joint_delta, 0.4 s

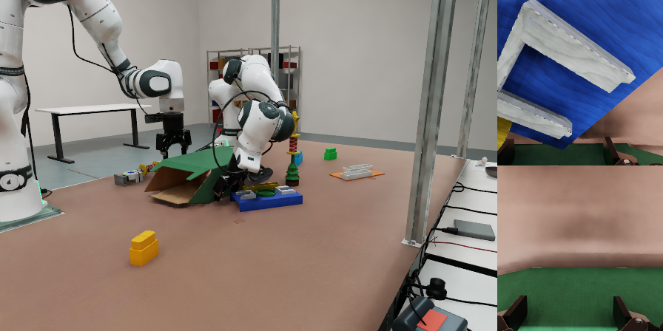R joints 47 11 26 -134 -11 144 -99, 156 -32 107, 2 0 -100, 1 100 0, 89. L joints -35 66 -21 -57 -3 100 -47, 392 -34 9, -50 0 -87, 0 -100 -1, 89. Camera 1120 -907 397, -57 79 -24, 81 58 0

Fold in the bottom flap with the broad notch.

R493403520465585477496458 L492382523429523526480500
